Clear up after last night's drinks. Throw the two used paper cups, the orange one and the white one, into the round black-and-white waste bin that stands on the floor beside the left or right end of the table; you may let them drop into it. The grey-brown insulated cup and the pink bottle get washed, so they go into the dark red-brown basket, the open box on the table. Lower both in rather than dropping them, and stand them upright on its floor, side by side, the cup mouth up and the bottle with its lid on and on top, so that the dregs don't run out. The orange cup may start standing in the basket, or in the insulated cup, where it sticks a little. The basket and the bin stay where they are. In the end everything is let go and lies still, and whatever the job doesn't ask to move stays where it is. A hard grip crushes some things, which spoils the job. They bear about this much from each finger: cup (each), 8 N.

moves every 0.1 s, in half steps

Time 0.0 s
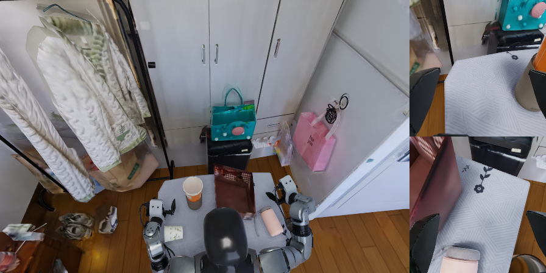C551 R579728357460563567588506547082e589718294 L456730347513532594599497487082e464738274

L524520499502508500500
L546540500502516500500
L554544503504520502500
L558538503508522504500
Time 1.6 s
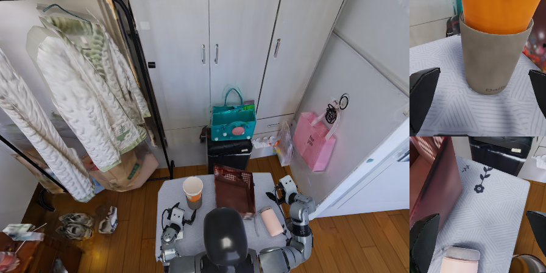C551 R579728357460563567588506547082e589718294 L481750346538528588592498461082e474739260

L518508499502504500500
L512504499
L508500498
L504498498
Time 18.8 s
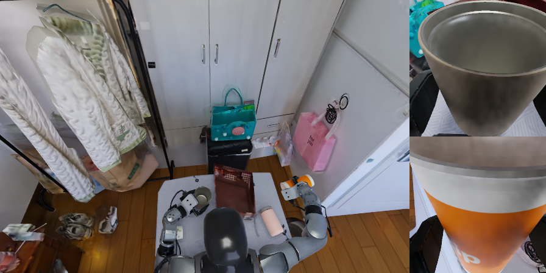C551 R617746371522580556461455580072e595696301 L499730349572530563561516422075e461736281

R576530456494498464500
R572528455494498466500
R570524457494498466500
R576522452494498464500
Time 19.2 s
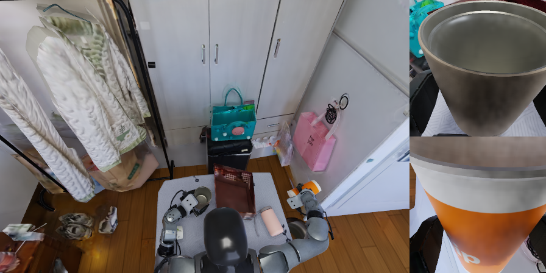C551 R627752364534577554452465580072e596698298 L499730349572530563561516422075e461736281

R574520452494498464500
R573518449494496464500
R573514449494496464500
R569514449494496466500
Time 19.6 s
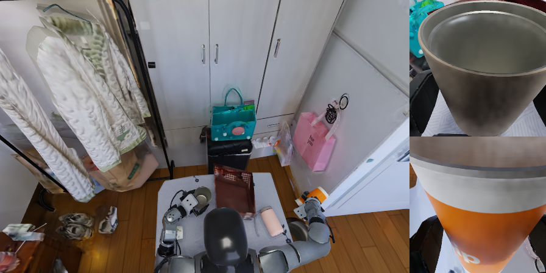C551 R636756357544572553444476579072e597699295 L499730349572530563561516422075e461736281

R552506464495498474500
R544506466495498478500
R542504466495498480500
R544506462493500480500
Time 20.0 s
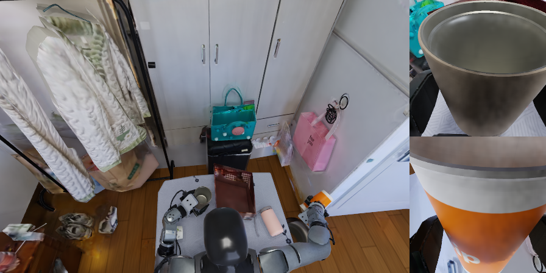C551 R641758353550568553440482578072e597701294 L499730349572530563561516422075e461736281

R540504468495500482500
R536502470495500482500
R534502470495500484500
R531500471495500484500
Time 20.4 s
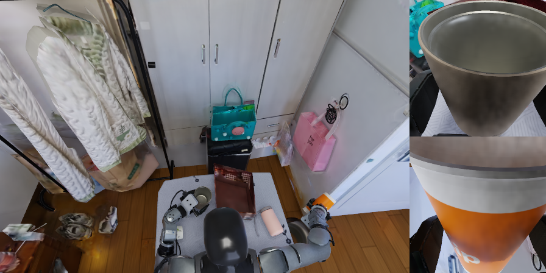C551 R643759350553566553438486578072e597702293 L499730349572530563561516422075e461736281

R531502473495500486500
R533500472495500484500
R529500475495500486500
R525498479494502490500
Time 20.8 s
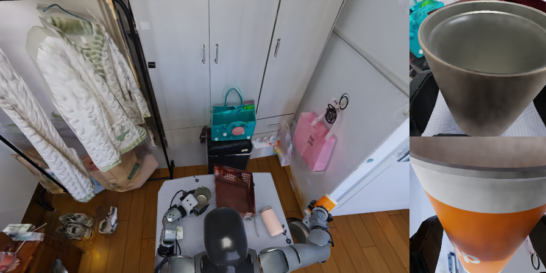C551 R645760349555564554437489577072e597703292 L499730349572530563561516422075e461736281

R521496481494502492500
R519496483494502492500
R517496483494502492500
R519496483496502492500
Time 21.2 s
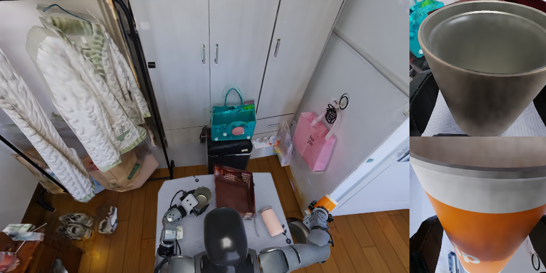C551 R645760348555564553437490577072e597703292 L499730349572530563561516422075e461736281

R517496487496500494500
R512494493
R508496494
hold
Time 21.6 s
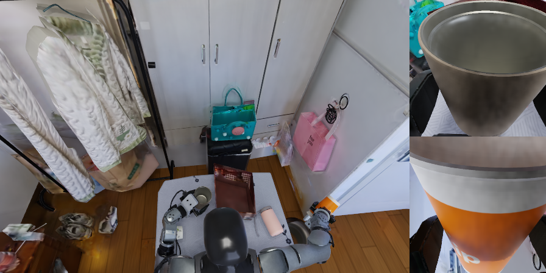C551 R647759347557564552437493578072e597702292 L499730349572530563561516422075e461736281

hold
hold
R502500498500500500510
R500500498500500500510
R500500500500500500507
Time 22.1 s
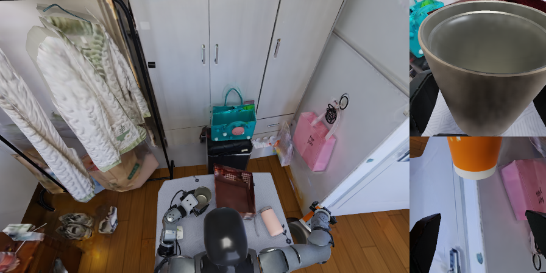C551 R648759346557564552437493578081e597702292 L499730349572530563561516422075e461736281

hold
hold
hold
hold
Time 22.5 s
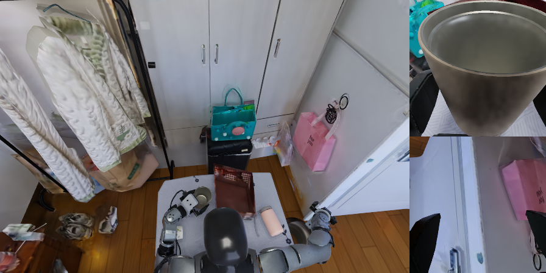C551 R648759346557564552437493578081e597702292 L499730349572530563561516422075e461736281

hold
hold
hold
hold
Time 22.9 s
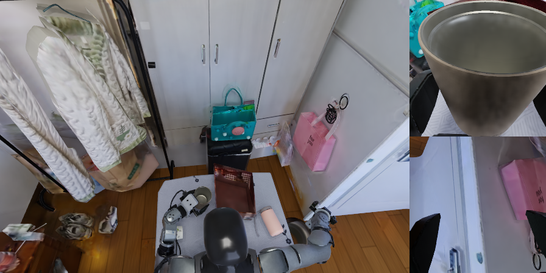C551 R648759347557563552437493578081e597702292 L499730349572530563561516422075e461736281

hold
hold
R477496519502504510500 L492508510498494498500
R452488536503508520500 L483518517498488494500
R436486547505510528500 L475524525498484492500
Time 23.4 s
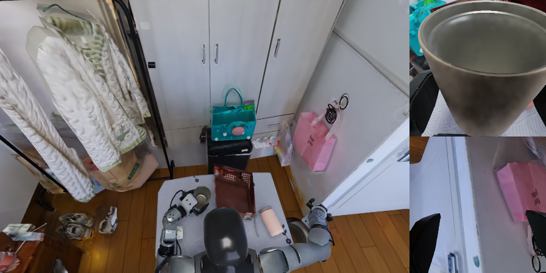C551 R642758351554567551439489579081e597701293 L498732350570529565564514424075e462737281

R434480545505512530500 L469526527500482492500
R432478543505510530500 L467526528500480494500
R430476543505510530500 L467528528500480494500
R449482530505508522500 L477518521500486496500
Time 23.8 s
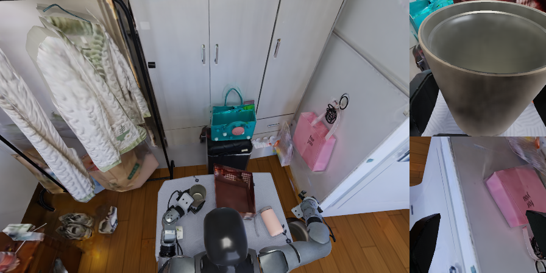C551 R631755358546574549447478582081e597698295 L493737355564526572572511432075e465738279

R449478530505508522500 L486510509502492498500
R440474531503508524500 L494502502
R426468540505508528500
R447474529505506522500
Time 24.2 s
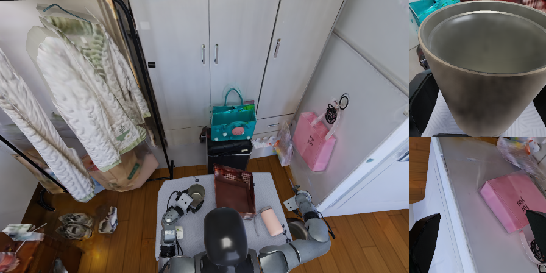C551 R622752362539579548454472584081e596697297 L492737355563526573573511433075e465738278

R445472527505506524500
R434470531505506526500
R420462536505506530500
R439472527503504524500
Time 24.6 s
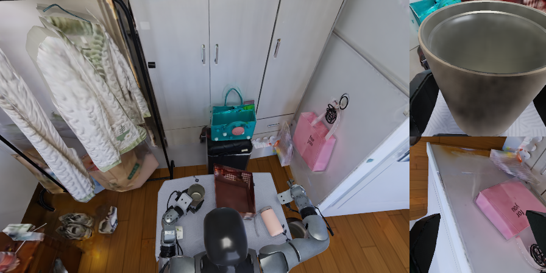C551 R613748367530583547462466586081e595696299 L492737355563525574574511433075e465738278

R439470525503504526500
R431466527505504528500
R416458532504504532500
R437466523505504524500
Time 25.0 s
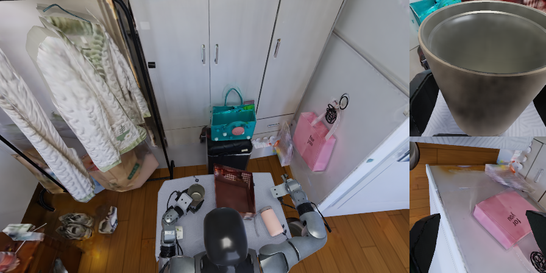C551 R602743370520587546470461587081e594696302 L492737355563525574574511433075e465738278

R437464521503504526500
R429460521503504528500
R417450524504504534500
R439464517505502524500
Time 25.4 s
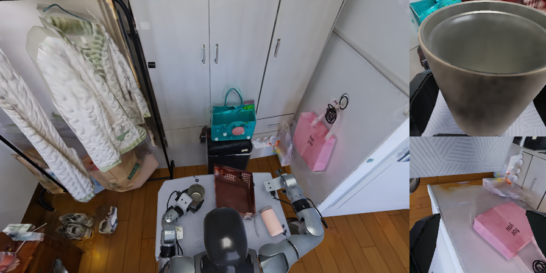C551 R592738373509589545479457588081e593695305 L492737355563525574574511433075e465738278

R437464513503502526500
R427456514503502528500
R413448516502502534500
R437462511503500524500
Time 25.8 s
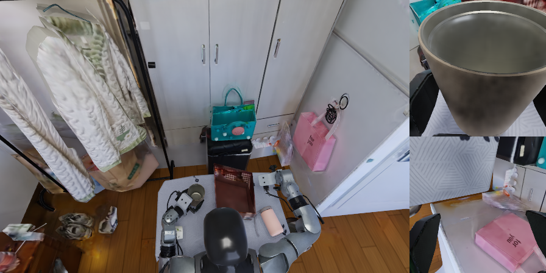C551 R582733375498590544488456589081e591695307 L492737355563525574574511433075e465738278

R438464507503500526500
R426458506503500528500
R410448508502500534500
R436460505501500524500
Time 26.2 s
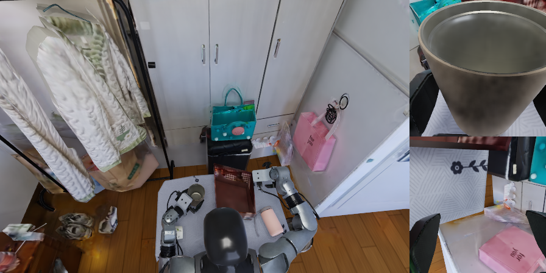C551 R571728375486589544496455589081e589696310 L492737355563525574574511433075e465738278

R436466501501500524500
R424466498501498528500
R406460495500498534500
R430466497501498526500
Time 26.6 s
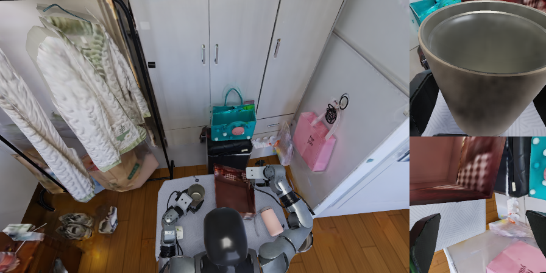C551 R560725375474587542503457590081e586696313 L492737355563525574574511433075e465738278

R430472493499498524500
R420474488497498526500e485492517
R405472485497498530500e479492521
R428480489497498522500
